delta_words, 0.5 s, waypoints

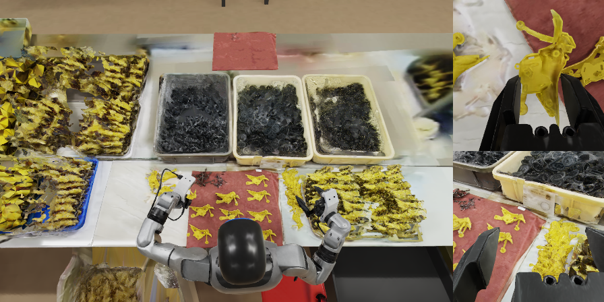R 295 958 365, -46 30 84, 89 8 46, 84. L -183 1086 384, 18 93 32, 88 -1 -47, 38. Camera 1148, -1 87 50, 100 1 0

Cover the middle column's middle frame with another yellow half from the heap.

R right 0 tipaway 0 L right 133 down 11 near 34 tipaway 1 cw 37 tipright 1 close 4
